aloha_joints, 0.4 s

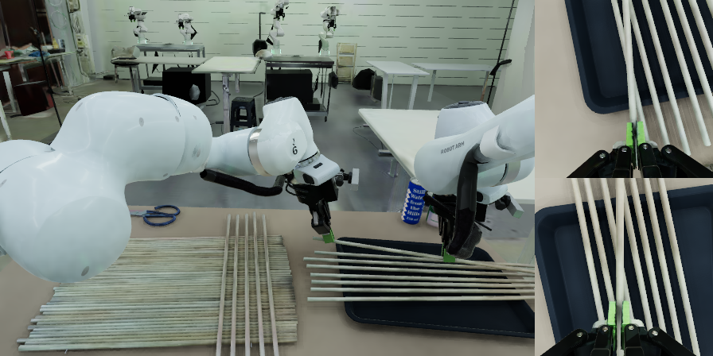R joints 8 2 -8 -128 -12 126 112, 515 -428 68, -4 -17 -99, -98 22 0, 6. L joints -39 46 1 -63 -24 118 73, 574 -165 68, -9 -37 -92, -98 22 0, 6. Camera -89 -15 554, 89 0 -45, 1 -100 2
[-0.686, 0.811, 0.009, -1.101, -0.412, 2.060, 1.269, 0.07, 0.144, 0.032, -0.135, -2.232, -0.208, 2.196, 1.956, 0.07]

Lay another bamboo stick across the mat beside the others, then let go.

[-0.745, 0.449, 0.038, -1.712, -0.464, 2.385, 1.150, 0.00, 0.191, 0.030, -0.088, -2.236, -0.224, 2.221, 1.836, 0.01]
